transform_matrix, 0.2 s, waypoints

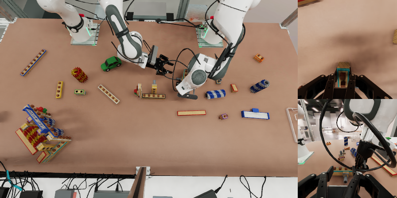R 357 167 139, 16 95 -28, 99 -17 -2, 57. L 435 272 19, -26 5 -96, -17 -99 0, 32. Camera 839 24 935, -32 0 -95, -1 100 0
right matrix: 0.067 0.985 0.156 0.357 0.270 -0.169 0.948 0.167 0.960 -0.021 -0.278 0.139; gripper: 0.057
left matrix: 0.950 -0.166 -0.264 0.435 -0.159 -0.986 0.048 0.272 -0.268 -0.004 -0.963 0.019; gripper: 0.032

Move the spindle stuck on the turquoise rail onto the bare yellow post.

right matrix: 0.047 0.987 0.153 0.361 0.253 -0.160 0.954 0.174 0.966 -0.006 -0.257 0.108
left matrix: 0.950 -0.166 -0.263 0.435 -0.159 -0.986 0.048 0.272 -0.268 -0.004 -0.964 0.019; gripper: 0.000
